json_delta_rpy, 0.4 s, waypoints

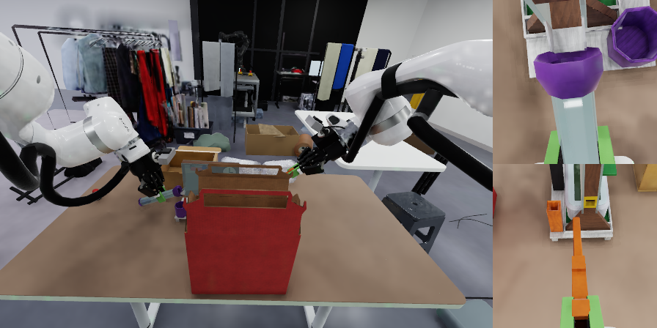R 556 -155 188, -1 75 -66, 100 1 0, 12. L 573 282 56, 0 -38 -93, -100 -1 0, 27. Camera -19 17 532, 87 -3 -49, -1 -100 6

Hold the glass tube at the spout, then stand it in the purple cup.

{"right": {"position": {"x": -16.9, "y": 70.1, "z": 58.8}, "rotation": {"roll": -29.0, "pitch": -0.3, "yaw": -0.5}, "grip": 0.00}, "left": {"position": {"x": 0.1, "y": 0.1, "z": 0.0}, "grip": 0.00}}
